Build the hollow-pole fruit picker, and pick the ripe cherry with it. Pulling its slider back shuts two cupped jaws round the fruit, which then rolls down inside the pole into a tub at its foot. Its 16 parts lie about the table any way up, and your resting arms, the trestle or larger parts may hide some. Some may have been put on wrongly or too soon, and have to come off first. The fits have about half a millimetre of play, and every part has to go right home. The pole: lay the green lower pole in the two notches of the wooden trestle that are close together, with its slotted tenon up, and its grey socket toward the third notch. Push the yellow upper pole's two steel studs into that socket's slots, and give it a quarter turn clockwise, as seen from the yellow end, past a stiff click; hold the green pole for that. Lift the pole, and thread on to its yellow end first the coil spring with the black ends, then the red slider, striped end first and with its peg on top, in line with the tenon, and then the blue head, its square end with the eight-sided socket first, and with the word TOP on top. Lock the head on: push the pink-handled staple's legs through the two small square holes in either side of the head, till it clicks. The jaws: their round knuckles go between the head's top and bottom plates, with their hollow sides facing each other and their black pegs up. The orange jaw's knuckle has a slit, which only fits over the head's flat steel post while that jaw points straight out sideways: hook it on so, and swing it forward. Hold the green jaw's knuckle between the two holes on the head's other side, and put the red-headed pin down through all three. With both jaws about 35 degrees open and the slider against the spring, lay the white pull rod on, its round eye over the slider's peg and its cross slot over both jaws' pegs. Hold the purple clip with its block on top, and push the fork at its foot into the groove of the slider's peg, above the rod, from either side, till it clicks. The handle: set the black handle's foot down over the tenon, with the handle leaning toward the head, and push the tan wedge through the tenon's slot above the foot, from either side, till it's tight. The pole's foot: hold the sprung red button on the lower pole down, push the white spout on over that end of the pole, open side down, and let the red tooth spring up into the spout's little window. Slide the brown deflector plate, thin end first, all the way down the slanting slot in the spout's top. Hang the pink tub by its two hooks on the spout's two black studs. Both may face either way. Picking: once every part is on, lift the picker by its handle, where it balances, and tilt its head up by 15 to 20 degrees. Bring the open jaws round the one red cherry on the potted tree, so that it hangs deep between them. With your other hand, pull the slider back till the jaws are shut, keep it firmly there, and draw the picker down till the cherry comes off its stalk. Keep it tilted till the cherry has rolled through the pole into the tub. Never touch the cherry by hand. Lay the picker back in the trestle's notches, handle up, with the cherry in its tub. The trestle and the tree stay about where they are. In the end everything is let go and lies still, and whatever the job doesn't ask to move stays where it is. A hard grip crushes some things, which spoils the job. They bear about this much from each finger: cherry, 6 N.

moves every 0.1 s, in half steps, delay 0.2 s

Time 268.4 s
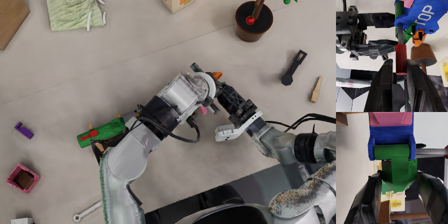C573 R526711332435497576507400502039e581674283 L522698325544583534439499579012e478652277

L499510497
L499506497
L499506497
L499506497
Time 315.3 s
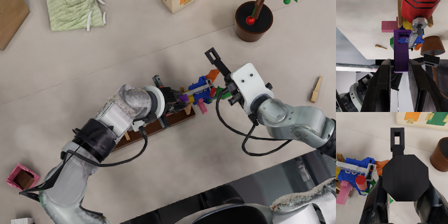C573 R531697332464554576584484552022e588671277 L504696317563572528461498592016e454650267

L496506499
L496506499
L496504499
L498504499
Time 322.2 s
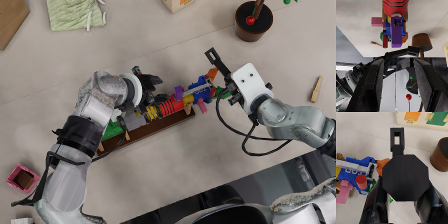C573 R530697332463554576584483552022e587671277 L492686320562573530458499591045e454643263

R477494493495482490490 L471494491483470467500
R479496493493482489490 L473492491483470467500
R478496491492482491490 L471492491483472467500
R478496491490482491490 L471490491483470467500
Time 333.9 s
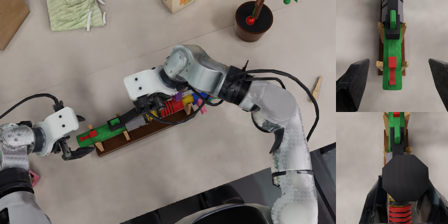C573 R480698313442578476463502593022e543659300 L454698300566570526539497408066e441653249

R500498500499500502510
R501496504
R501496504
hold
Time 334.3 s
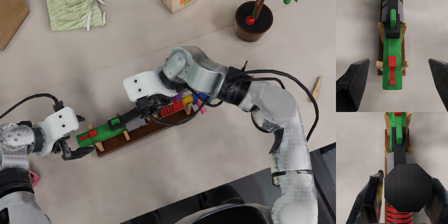C573 R480698313443578476463502593037e543659300 L454698300566570526539497408066e441653249

R524462510
R551428523
R541440515
R515474501
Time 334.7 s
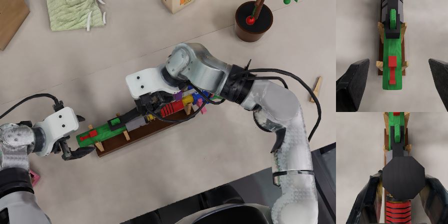C573 R484693316442578477465501594037e545657300 L454698300566570526539497408066e441653249

R498496493
R499496497
R499496497
R499496497
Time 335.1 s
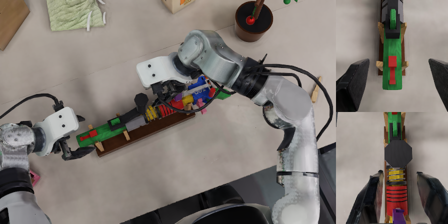C573 R486690317442578476464502593037e548654300 L454698300566570526539497408066e441653249

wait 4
R529494501506496496500
R558488504511492493500
R572486504514490490500
R573506501517486487500
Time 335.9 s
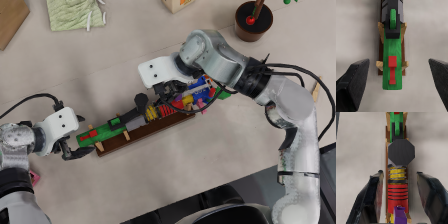C573 R491687317443579477463500593037e551653299 L454698300566570526539497408066e441653249

R576520499520484483500
R580530499521482481500
R553524498513486487500
R552528500513486487500
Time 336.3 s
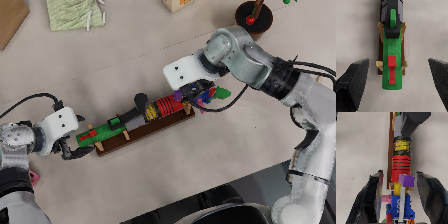C573 R505688317451586483455492589037e561651297 L454698300566570526539497408066e441653249

R563532506514486483500
R579536509519486481500
R578538506519482479500
R580538505519482479500
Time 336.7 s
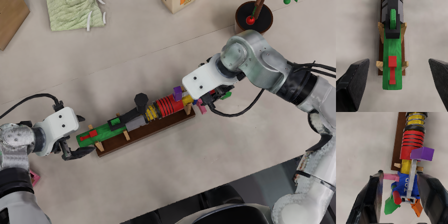C573 R515692318460591487447489584037e568651294 L454698300566570526539497408066e441653249

R578538506519482481500
R580538507519482481500
R580540507519482481500
R578538506519482479500
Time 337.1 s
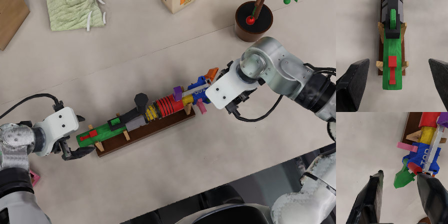C573 R529698319471596495438486577037e575651290 L454698300566570526539497408066e441653249

R578538506519482479500
R580538507518482478500
R582538506517482480500
R580538505517482480500
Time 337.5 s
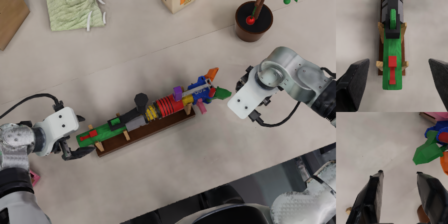C573 R543703321482598505429484569037e581651285 L454698300566570526539497408066e441653249

R582538506519482481500
R580538505517482480500
R583538504518482478500
R584538506518484478500
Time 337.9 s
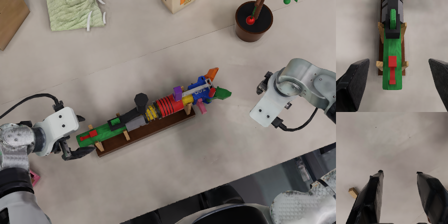C573 R557709323492598516421484559037e585651279 L454698300566570526539497408066e441653249

R587538505518484478500
R584540506518484478500
R587540505516484478500
R580538505515486480500
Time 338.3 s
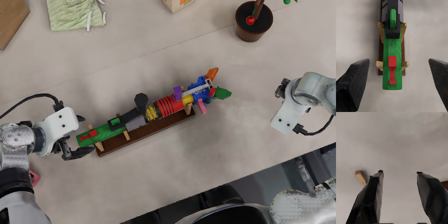C573 R570714324500596527414486548037e587650275 L454698300566570526539497408066e441653249

R561528501509490484500
R552526500507492485500
R548524501506494487500
R551526500506496487500
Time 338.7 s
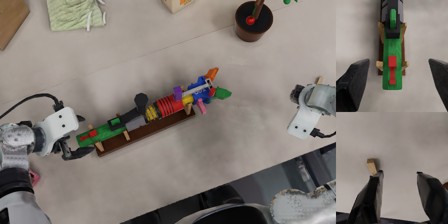C573 R579719326505593536409490540037e588651274 L454698300566570526539497408066e441653249

R543522497506496489500
R539520496504498489500
R533518496501498490500
R533516496501500492500
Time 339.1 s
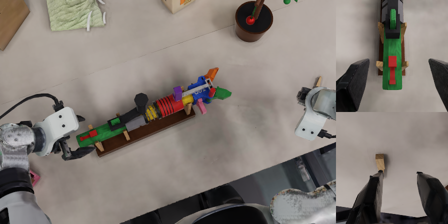C573 R584722327508591540407492536037e588651273 L454698300566570526539497408066e441653249

R532516493501498492500
R532518492501498492500
R528516492501498492500
R524512491498502493500
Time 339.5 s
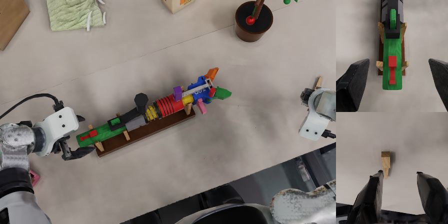C573 R587723328509590543406494534037e588652274 L454698300566570526539497408066e441653249

R520510490497502495500
R518510489497502497500
R516510488497502497500
R516510488496502494500
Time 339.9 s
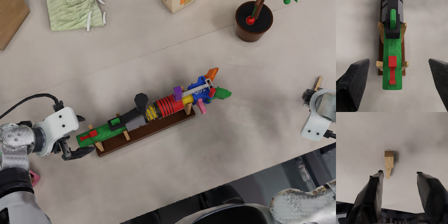C573 R588724328510589544406494533037e588652274 L454698300566570526539497408066e441653249

R516510488496502494500
R513506492
R508504494
R505502497
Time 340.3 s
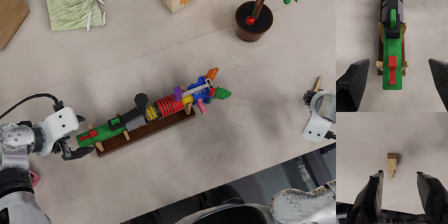C573 R589725327511590543406496533037e588652274 L454698300566570526539497408066e441653249

hold
hold
hold
hold
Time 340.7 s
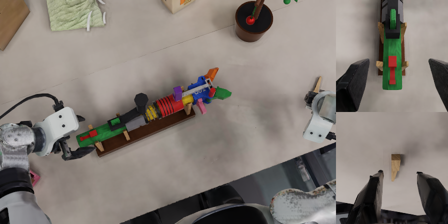C573 R590725327512590542406497534037e588652274 L454698300566570526539497408066e441653249

R501504503
R503510505
R506514508500502500500
R503514509
R505512510
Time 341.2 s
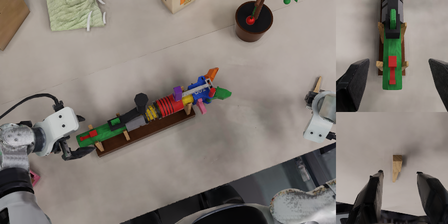C573 R590726327512590542406497534037e588653275 L454698300566570526539497408066e441653249

R505512510501502498500
R505514510
R506510508
R506510508
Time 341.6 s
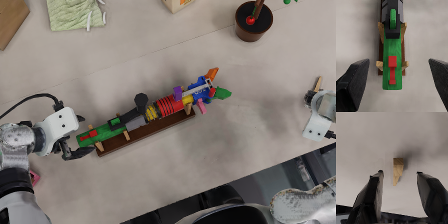C573 R591729329513590542406497535037e588655276 L454698300566570526539497408066e441653249

R503510509
R501514509
R504514508
R504514508
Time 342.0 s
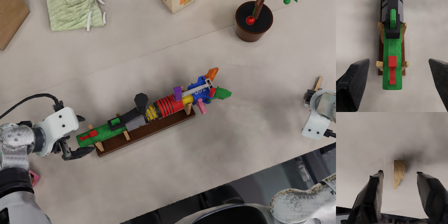C573 R592731330513590542406498535037e587657278 L454698300566570526539497408066e441653249

R503514509
R503514509
R503514509
R504510508
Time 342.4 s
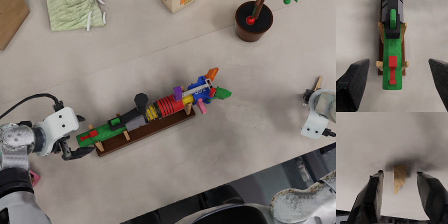C573 R592734331513590542406498535037e586659279 L454698300566570526539497408066e441653249

R503504505
R500500500
R500500500500500500500
hold
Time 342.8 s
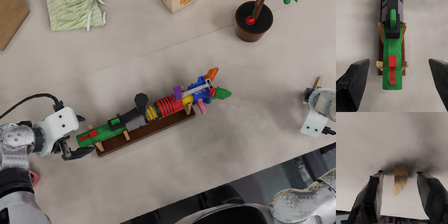C573 R593734333514589543407498535037e586660280 L454698300566570526539497408066e441653249

hold
R500500500500500500464
R498500499500500500464
R498500499500500500478
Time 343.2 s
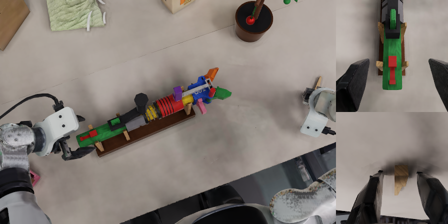C573 R593734333514589543407498536023e586660280 L454698300566570526539497408066e441653249

R498500499500500500489
R498500499500500500489
R498500499500500500489
hold
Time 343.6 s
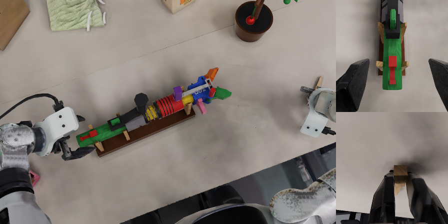C573 R593734333514589543407498535012e586660280 L454698300566570526539497408066e441653249

hold
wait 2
R487472494499496510490
R475442486496494520490
R456452475493490534490
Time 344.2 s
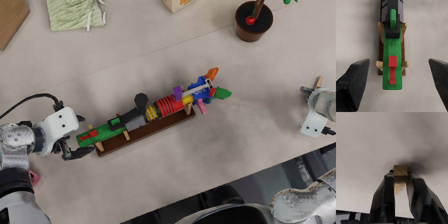C573 R592733332513590543406497535012e586659279 L454698300566570526539497408066e441653249

R437480467492488544490
R428502462491486548490
R430504463493486546490
R426502463493486546490
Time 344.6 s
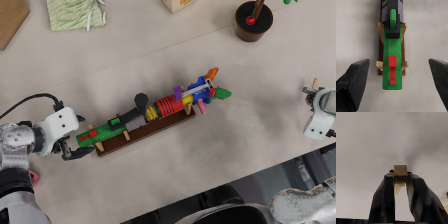C573 R585727327491592539407479529012e588654276 L454698300566570526539497408066e441653249

R421500464493486546490
R447500476496492530490
R446498478498492527490
R436494477497492528490
